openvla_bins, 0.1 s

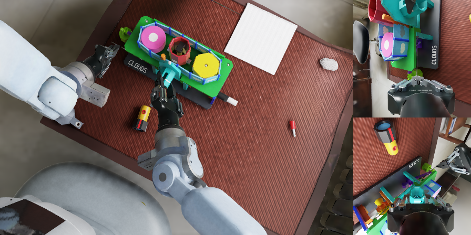R -33 -100 1021, -9 -78 62, -62 -44 -65, 37. L -163 -195 1072, 35 -51 79, -34 72 61, 2. Camera 1118, 0 -15 -99

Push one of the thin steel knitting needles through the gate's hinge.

128 128 128 128 128 128 0 129 128 128 128 128 128 0
